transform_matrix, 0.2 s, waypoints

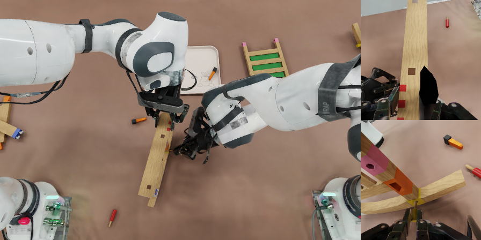R 174 36 32, -15 75 -65, 88 -19 -43, 11. L 219 74 185, -48 11 -87, 24 97 0, 44. Camera -82 7 1034, 35 2 -94, -1 -100 -2
right matrix: 0.447 0.881 -0.152 0.174 0.635 -0.192 0.748 0.036 0.630 -0.431 -0.645 0.032; gripper: 0.011
left matrix: -0.844 0.237 -0.482 0.219 0.208 0.972 0.114 0.074 0.495 -0.004 -0.869 0.185; gripper: 0.044

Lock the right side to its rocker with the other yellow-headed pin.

right matrix: 0.455 0.882 -0.122 0.176 0.599 -0.202 0.775 0.046 0.659 -0.425 -0.621 0.031; gripper: 0.000
left matrix: -0.843 0.236 -0.484 0.219 0.208 0.972 0.111 0.074 0.496 -0.007 -0.868 0.186; gripper: 0.004
